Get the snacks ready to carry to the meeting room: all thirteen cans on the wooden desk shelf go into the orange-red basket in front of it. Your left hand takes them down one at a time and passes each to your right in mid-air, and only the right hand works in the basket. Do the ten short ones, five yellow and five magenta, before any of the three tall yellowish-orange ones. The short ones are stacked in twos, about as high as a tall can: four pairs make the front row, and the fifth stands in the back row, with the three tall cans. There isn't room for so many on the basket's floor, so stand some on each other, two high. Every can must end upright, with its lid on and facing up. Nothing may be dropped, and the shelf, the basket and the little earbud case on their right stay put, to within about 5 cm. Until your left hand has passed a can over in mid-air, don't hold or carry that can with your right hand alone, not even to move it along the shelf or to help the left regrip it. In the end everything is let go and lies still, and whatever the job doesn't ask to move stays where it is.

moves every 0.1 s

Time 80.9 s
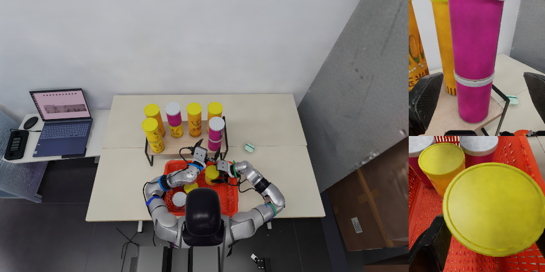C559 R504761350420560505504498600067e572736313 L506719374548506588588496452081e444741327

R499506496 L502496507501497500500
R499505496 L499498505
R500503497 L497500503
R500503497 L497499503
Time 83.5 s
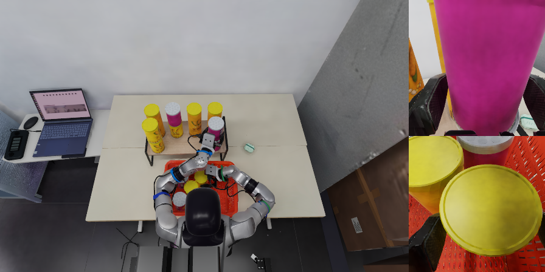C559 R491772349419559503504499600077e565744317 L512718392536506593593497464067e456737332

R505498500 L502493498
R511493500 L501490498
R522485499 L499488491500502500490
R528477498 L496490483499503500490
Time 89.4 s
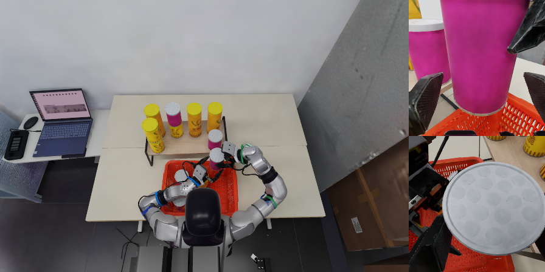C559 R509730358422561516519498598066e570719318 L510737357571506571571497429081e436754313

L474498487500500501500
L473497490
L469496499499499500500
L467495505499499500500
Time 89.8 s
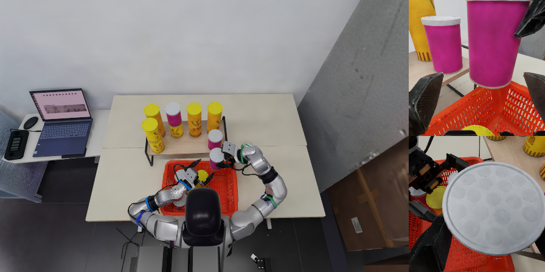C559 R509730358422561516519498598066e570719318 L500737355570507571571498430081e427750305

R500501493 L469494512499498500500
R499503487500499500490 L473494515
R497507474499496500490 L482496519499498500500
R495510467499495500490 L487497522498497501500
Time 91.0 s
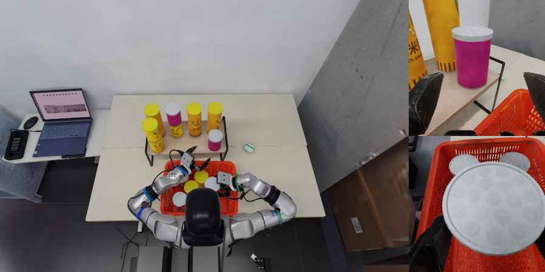C559 R503747329420560504504499600066e578726303 L498732370569510571572497431081e429745313

R485529479501495501490 L508504519497497503500
R491523485 L504504514498496502500
R492521488499498500490 L502504512498497502500
R493520491 L502503511499497502500
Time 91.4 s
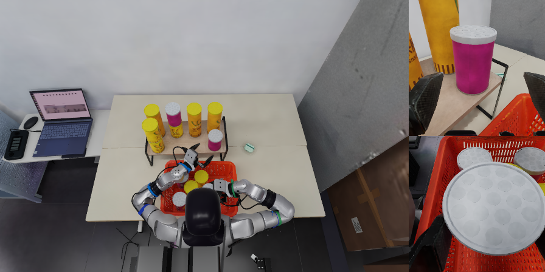C559 R500754324420560502501498600066e578731302 L501733374568512572573496432081e432745317

R492520491498498500490 L502501511500497502500
R494518492 L501501510500497501500
R495516493498498499490 L500501509
R496514493 L500500508
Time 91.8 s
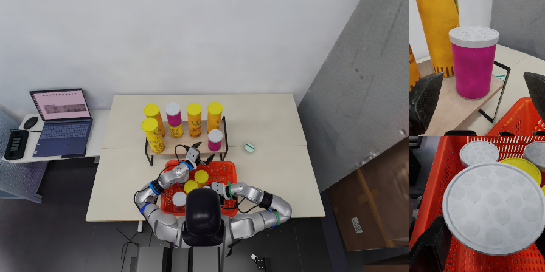C559 R497759323420559501500498600066e577736303 L502733376568513572573496432081e434745319

R497512493 L499500507
R497511493 L499500507
R497512492498499499490 L499500507
R497511492 L500500507
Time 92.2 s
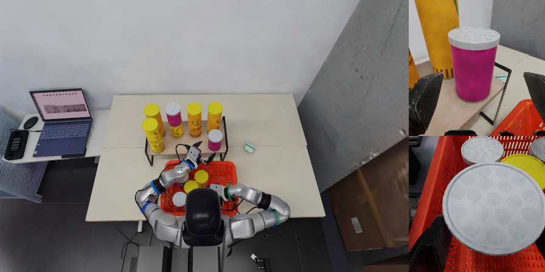C559 R496761322420560501499498600066e576737304 L503733377568513572573496432081e435745320

R498509493 L498500506
R499506494 L498500505
R500504495e501497499 L497499504
R500504495e502496499 L497499504
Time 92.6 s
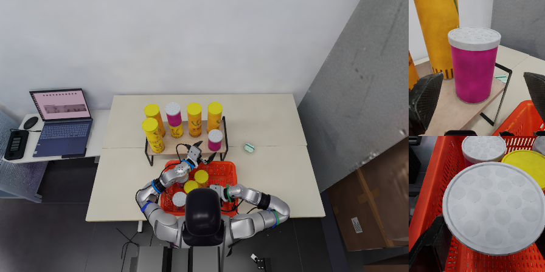C559 R496763321420561501499498600066e576738304 L504733377568513573573496432081e436745320

R499503495 L497499504
R499502496 L497499504
R500502497 L497500503
R500501497 L498500502
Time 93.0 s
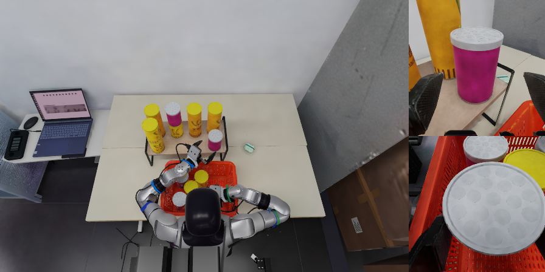C559 R496763321420560500499499600066e576737304 L503733378567513573574497433081e436745320

R500501498 L498499501
hold
hold
hold
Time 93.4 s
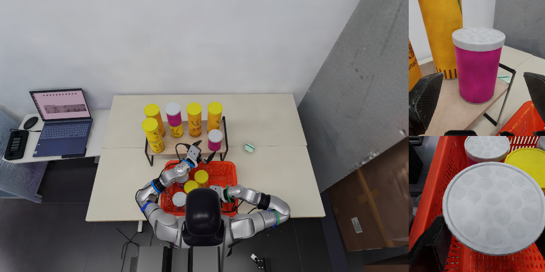C559 R496764320420560499499499600066e576738304 L503733378566513574575497433081e436745321

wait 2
R498503500 L504500504499499501500
R495506500500499501490 L507500509
R490514500 L515501518499497500500
R488520502 L520504525499495500500
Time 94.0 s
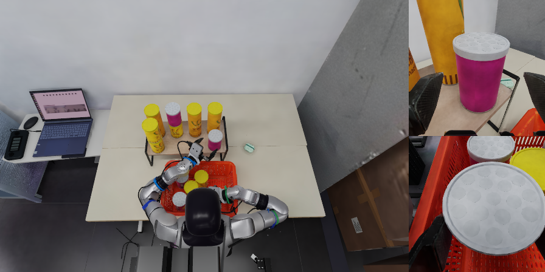C559 R493766319419559498497500600066e575740304 L506732382565513575576497435081e439744323

R489522502 L521504528500494501500
R492522502 L517504528500494501500
R496517502 L512504521500495501500
R497512501 L509503515500497501500
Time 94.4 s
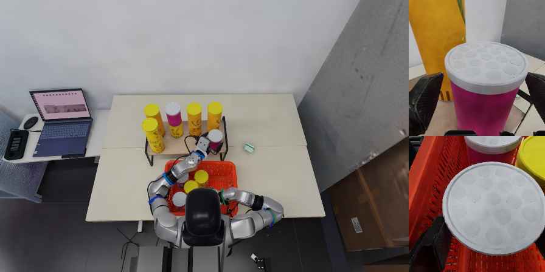C559 R491772320420559498497500600066e572745305 L512733390560514578579497439081e448743328

R499506501501500500514 L505501507500499501473
R499502501501500500510 L503500503500500500473
R500501501501500500507 L502500499500500500483
R501502501 L502500499500500500489
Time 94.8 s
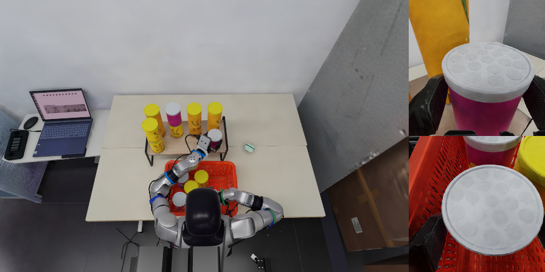C559 R490773320419559498498499600076e572746305 L512733392559514580581497441067e449743329

R501502501 L503500498501501500489
L503500498500501500489
R505498500 L503498498
R509495499 L502497499
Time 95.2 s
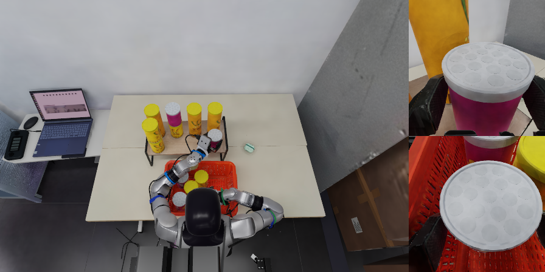C559 R491773320420560499498499600076e573744304 L512733392559514580581498441067e450743329

R519486500e516473489 L501494498
R525477499e519462483 L500491497
R529471503 L496488494
R524466507500499506500 L493486492
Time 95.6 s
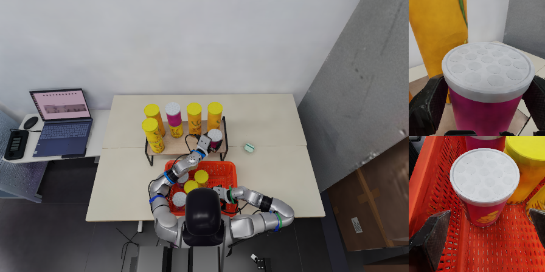C559 R501768321421561499499500600076e579733299 L512732391559515580581498441067e448742329

R518465519501500509500 L489488488501502499490
R513465528502501512500 L487491485
R510466531502502513500 L486493484
R511468533501502512505 L487492479500503498490
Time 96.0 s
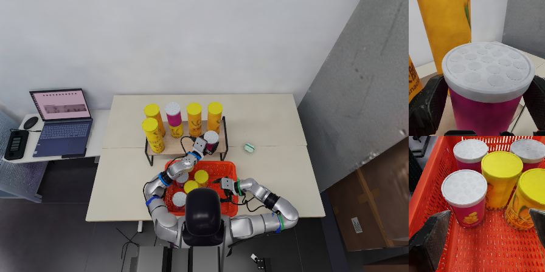C559 R506757329414551500499499600077e580728297 L507729386560515579580499440067e443742327

R510468534501503512505 L487491475500504498490
R510468535501503512500 L486491472500504499490
R508479524501503508500 L492492480500503499490
R508478524501502508500 L495492479500503499490
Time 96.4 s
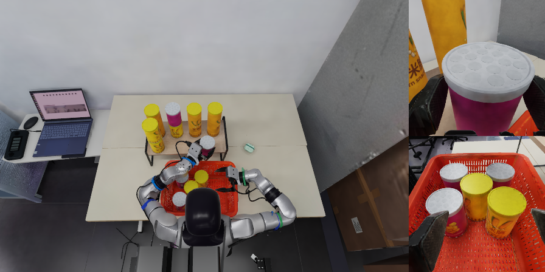C559 R509749338409541501501499600080e579730301 L503727378563515576577499437067e437741323

R508475527501502509500 L497492476499504498490
R509470532501503511500 L495492472499504499490
R508480524499503508500 L498493478500504499490
R507483520499503507500 L499495482500503499490
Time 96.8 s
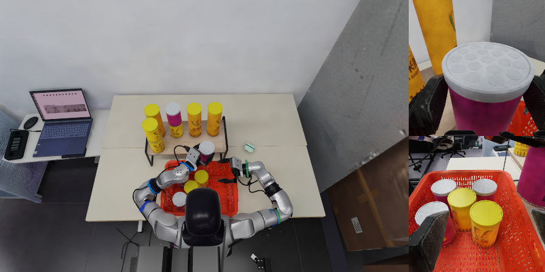C559 R511742346405532503503499600080e577732305 L502725371566514574575499433067e434741321

R506484517500502506500 L500496485499503499490
R506483517501502506500 L500497486
R506485515500502505500 L500497488e500503499
R504486512500501505500 L500498490499501499490
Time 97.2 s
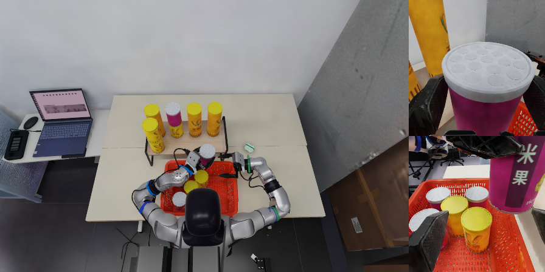C559 R512737352404527505505499600080e576733308 L503723365568514572572498431067e433740320

R504488510500501504500 L500498493
R503489509501501504500 L499499495499501500490
R503489508501501504500 L499500495
R502489508501501504500 L499499494
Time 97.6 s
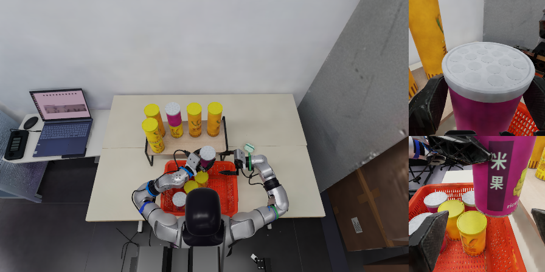C559 R513735354403523505505500600080e575733310 L504723363570514570571498430067e433741320

R503488508501501503500 L500498494499501499490
R502490506 L499499497
R501492504
R501494502
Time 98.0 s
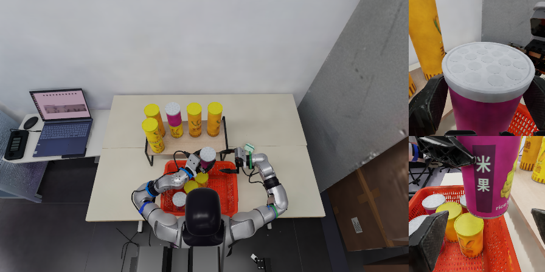C559 R514734356403522506506500600080e574733311 L504722362570514570571498429067e433741320

R500494501 L499501502
R500494501 L499501502
R500494501 L499501502
R500494501
R501495501
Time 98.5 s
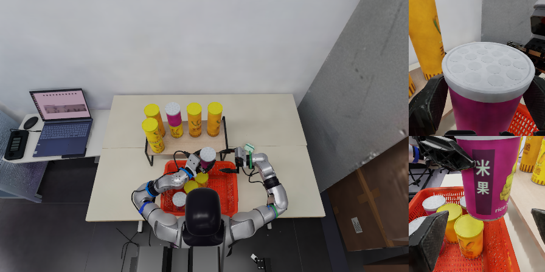C559 R514733356402521506506500600080e574733311 L504722362570514570571498429067e433741320

R501497501
hold
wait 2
R495500501
R490501501
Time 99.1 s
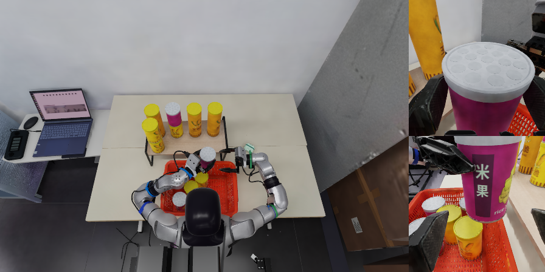C559 R513732356402521506506499600080e574733311 L504722362570514570571498429067e433741320

R478502501
R469504501500499500500
R466505501
R469506502501500499500
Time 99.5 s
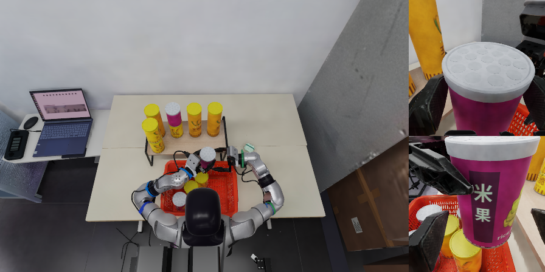C559 R504732357402519506505498600080e571735315 L504722362570514570571498429067e433741320

R478506501
R484505500
R492504500500500499473
R495503499500499499473
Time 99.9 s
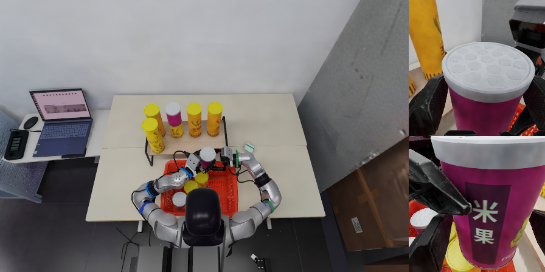C559 R499733357402520506506498600070e569736317 L504722362570514570571498429067e433741320

R497503499500499499484
R498502500500500499488
R498502499500500499488
R498502499500500499488
R498502499 L500500499500500500516
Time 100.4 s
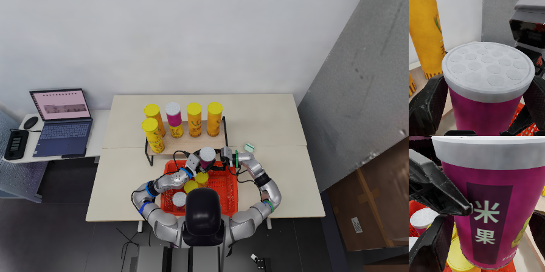C559 R499733357402521506506498600066e569736317 L503722362570514570571497429067e433741320

R498502499 L499500499500500500516
L496500495500500500512
L492501492
R498499499 L484501484
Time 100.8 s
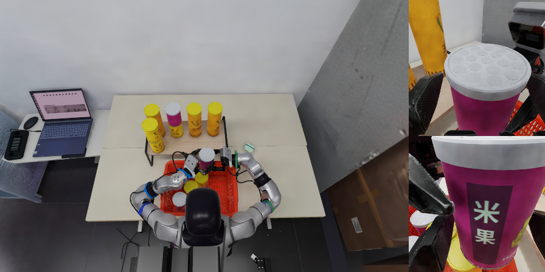C559 R498734357403522506506498600066e569736317 L502722361570514570571497430081e431741319

R496499499 L477500478
R493500498500499501490 L469497479501498500500
R492501497 L465494484502496499500
R494501497 L469493490503496499500
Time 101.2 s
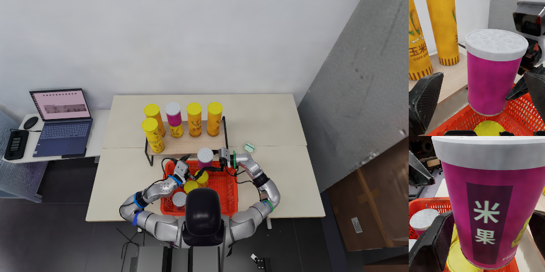C559 R496734356402521505505498600066e568737318 L490723355566515574575496434081e422739305

R492501497 L468491496503494499500
R490502496500499500490 L465490501504492499500
R488502496 L462491504503491499500e493504471
R486503495500498500490 L461490508504490499500
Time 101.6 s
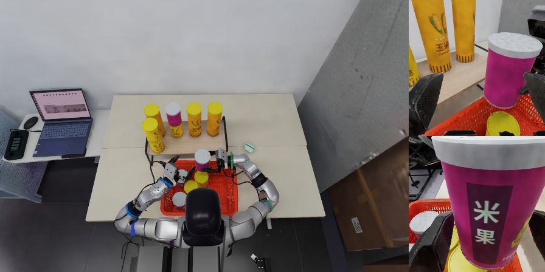C559 R493735355402520505504498600066e567737318 L478722354560512579580496440081e418740294

R484505495 L459491513503489500500
R483506494 L459494515503488501500
R482507494500498499490 L459496517502488500500
R481507494 L459497518502488500500
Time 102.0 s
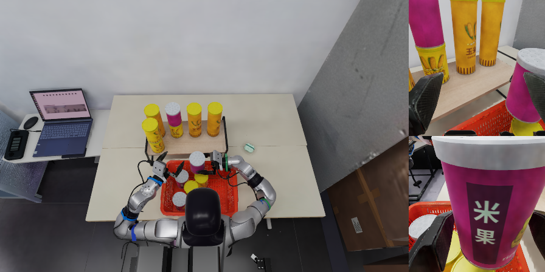C559 R488736353402520503503498600066e565739320 L466719358551509586586496449081e418742289

R481508495499498499490 L460498519501489501500
R481510495 L460499519500489501500
R481510495500498500490 L461500520500488501500
R482510495 L463500519500489501500
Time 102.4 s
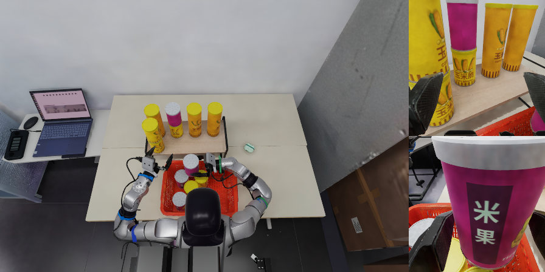C559 R480740351402521500500499600066e561741322 L452717365538507592592496462081e418742288

R488507497 L474501513500492501500
R491506499 L479501511500494501500
R492505499500499500490 L482501510500495501500
R491505499 L483501511500495501500
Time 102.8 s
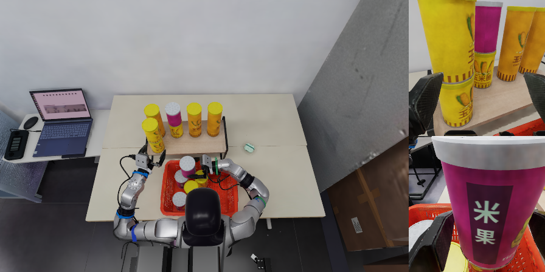C559 R476742350402521499499499600066e559743323 L444717369531505595595496469081e418742289

R493505500 L485501509500495502500
R494504500 L489501507499496502500
R495503499 L490501506499497502500
R496503499 L491501505
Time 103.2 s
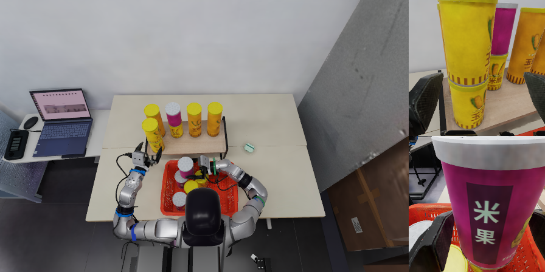C559 R475743350402521499499499600066e558744324 L440716371527505596596496473081e418741290

R496502499 L492502505500497501500
R496502499 L492501505500497501500
R496503499 L493501504
R497502500 L495502503
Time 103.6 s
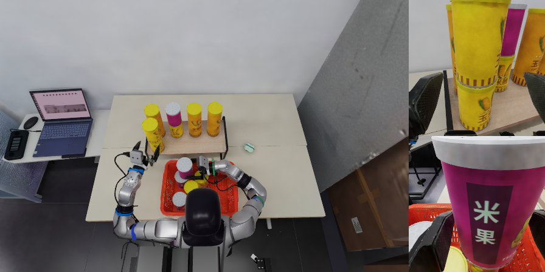C559 R473744349402521499498499600066e557744324 L437717372525505597597495476081e418741290

L498501501
hold
hold
hold
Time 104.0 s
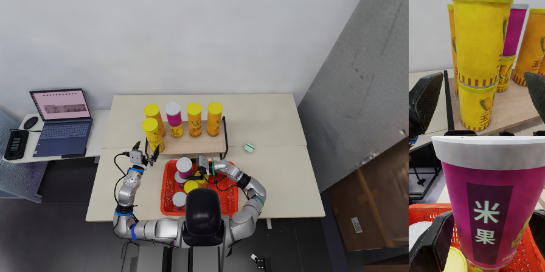C559 R473744349402521499498499600066e556745324 L437716373525505597597495476081e418741290

R497503500 L501501505500499502500
R495506500 L502501511500498502500
R491513500 L504501523500496501500
R488519500 L505503532499494501500
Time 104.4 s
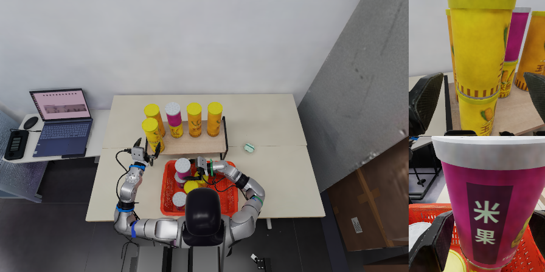C559 R471746349402521499498499600066e555746324 L438715376523504597597497477081e418740293

R488521500 L505506534498494500500
R490520501 L504510532497494500500
R495515501 L502511524497495500500
R497511500 L502509517498497501500
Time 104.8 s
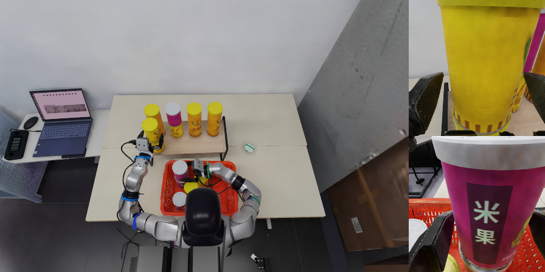C559 R468753350402521499499499600066e552749324 L440716387517504598599496483081e421739303

R499506499500499500514 L500506509499498501473
R499502499500499500510 L501502504500499501473
R500501499500499500507 L501500501500500501483
R500502499 L501499500500500500488
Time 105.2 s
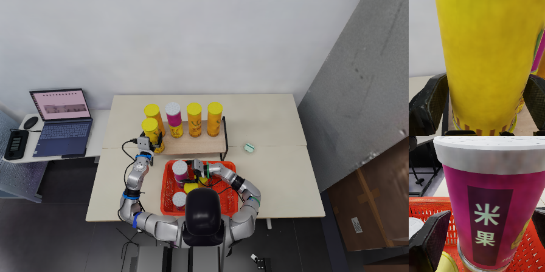C559 R467753350402520499499498600076e552750324 L440717389516505599599497484067e421739305

R500502499 L501499500500500500488
R500501498 L501499500500500500488
R506500498 L501495499
R512498499 L501490498
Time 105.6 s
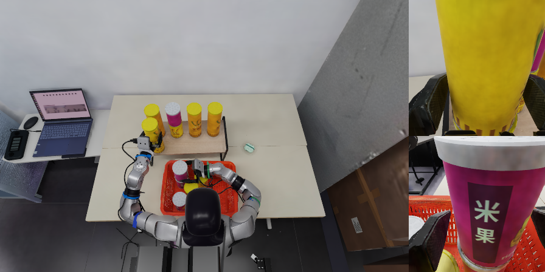C559 R468753350402521499499498600076e552750323 L440717389515506599599497485067e421739305

R524494499 L499488487500504500490
R532488500 L497487476501507500490
R531477500 L504491465501512500490
R525467501500501501500 L513492461502516499490
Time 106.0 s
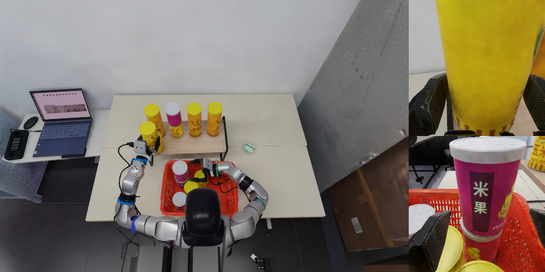C559 R479750351402522500499498600076e559746321 L439716381523509597597498478067e419737298

R514460502499501501504 L523493464502517499490
R506456503499502500500 L528494469503516499490
R502455504 L532497472503516500490
R502470503 L522500481502511499490
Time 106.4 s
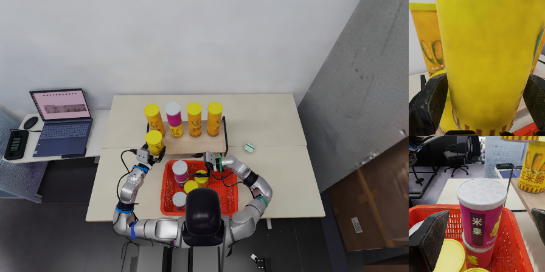C559 R481735351402522500500497600080e562738324 L447716371540507591592498460067e418739292

R502471504498503500500 L524501483501511500490
R502466505499503500500 L529504483500512499490
R502459506499503499500 L535508481499514500490
R503470506498503500500 L528507484499511499490
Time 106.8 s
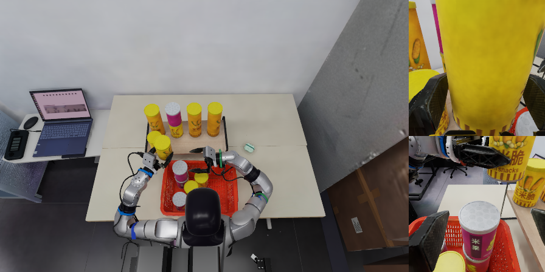C559 R480724352403523501501497600080e561731326 L457717366551506585586499448067e418741291

R504476507498503500500 L524508487499509499490
R504478506498503500500 L522508490499508499490
R503477506499503500500 L521507491499508499490
R503481505498503500500 L517505493499507499490
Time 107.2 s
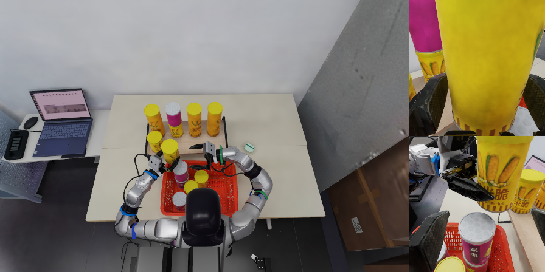C559 R481716353403524503502498600080e560726328 L464720363559507580581498441067e418742291

R503485506 L514503494500505499490
R503487505 L512502495500504499490
R503489505 L510502495500504499490
R503489504 L508502496500503499490
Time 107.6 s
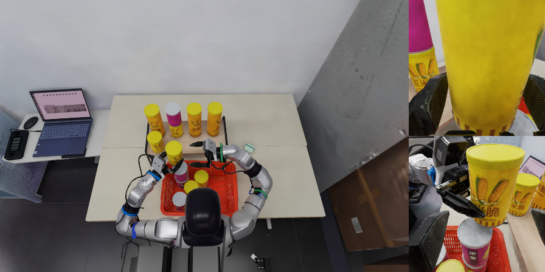C559 R481713354403524504504498600080e559724329 L468721362563507578578498437067e419743292

R503489504 L508502496500503499490
R502489504500502500500 L509502496500503499490
R502492503 L507502497500503499490
R502494503 L504501498
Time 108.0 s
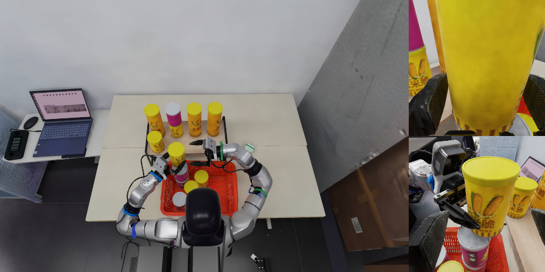C559 R481710354403525504504498600080e558721329 L471721361566507575575497434067e419743292

R503497503
R502497503
R502497503
R502497502
R502497502
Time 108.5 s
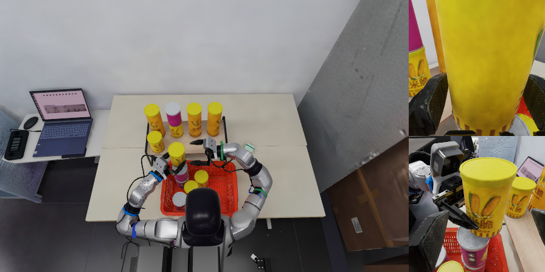C559 R481710355403525505505498600080e558721329 L471721360566507575575497434067e419743292

R501498501
hold
hold
hold
R495500500
